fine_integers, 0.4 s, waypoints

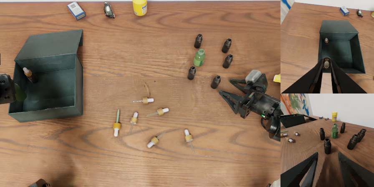R 359 -222 42, 64 73 -25, 75 -67 -2, 50. L 290 389 165, 64 11 -76, 18 -98 0, 18. Camera 6 -4 711, 44 7 -90, 5 -100 -5
35911,-22204,4205,-19616,-8603,-15069,5049,28989,38940,16464,-28809,-2551,-10630,1822

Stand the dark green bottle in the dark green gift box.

35914,-22205,4211,-19613,-8633,-15082,5138,29221,38693,12732,-28806,-2432,-10773,384
